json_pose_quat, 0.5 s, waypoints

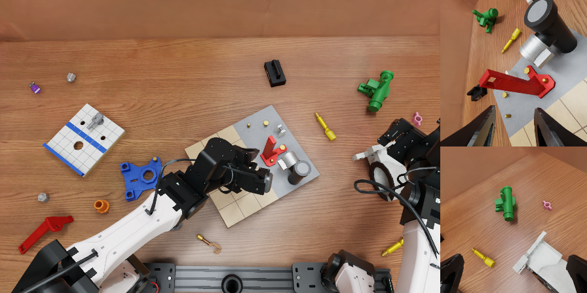R 286 -384 262, 74 -35 -58, -53 -83 -18, 94. L 269 -47 170, 47 -69 -55, -71 7 -70, 35. Camera 25 33 888, 36 0 -93, 0 -100 0
{"right": {"position": [0.286, -0.384, 0.262], "rotation": [0.049, 0.839, -0.291, 0.456], "gripper": 0.094}, "left": {"position": [0.269, -0.047, 0.170], "rotation": [0.004, -0.490, 0.732, -0.473], "gripper": 0.035}}

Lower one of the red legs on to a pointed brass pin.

{"right": {"position": [0.286, -0.384, 0.261], "rotation": [0.049, 0.840, -0.292, 0.454]}, "left": {"position": [0.252, -0.048, 0.144], "rotation": [0.078, -0.318, 0.774, -0.542]}}
